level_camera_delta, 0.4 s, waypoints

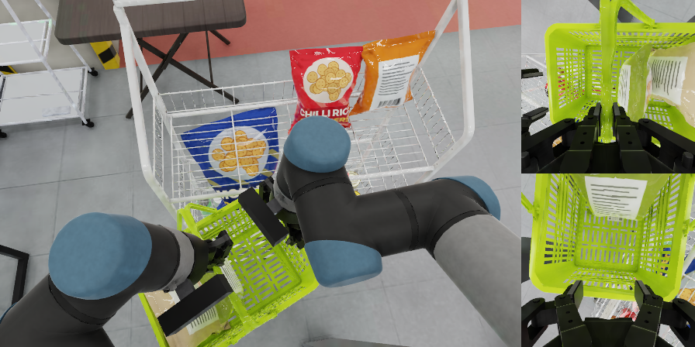R 43 631 183, -10 99 -7, -60 0 80, 58. L -78 576 102, 24 96 14, -80 27 -53, 11. Camera 1651, 0 91 42, 100 -1 0

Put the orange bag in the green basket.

R505475506500496502501 L500500500500500500489
